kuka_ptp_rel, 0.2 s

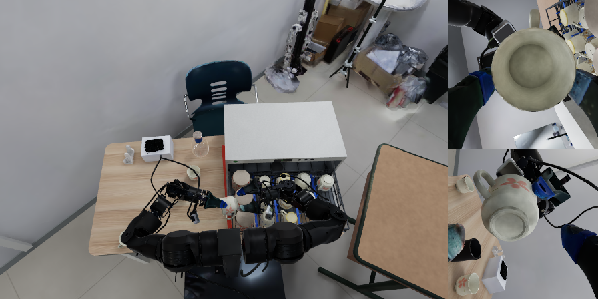R joints 36 62 -66 95 -20 -11 69, 187 -39 304, -18 98 4, 27 1 96, 91. L joints -30 -51 43 103 53 15 -71, 180 14 303, -29 -93 -22, 39 9 -91, 67. Camera -129 16 1263, 50 -2 -87, -7 -100 -2

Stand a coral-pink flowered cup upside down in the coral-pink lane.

R: PTP_REL {A1 0.06, A2 -2.14, A3 -0.53, A4 1.83, A5 -1.52, A6 1.01, A7 -3.83}
R: GRIP(91.4)
L: GRIP(25.6)
